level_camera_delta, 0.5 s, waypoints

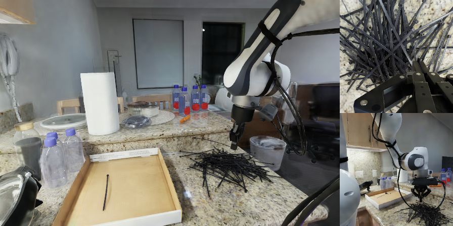R 242 293 626, -11 99 9, -59 1 -81, 4. Camera 408, -1 24 97, 100 2 0

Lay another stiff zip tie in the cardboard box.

R331497433499532500496
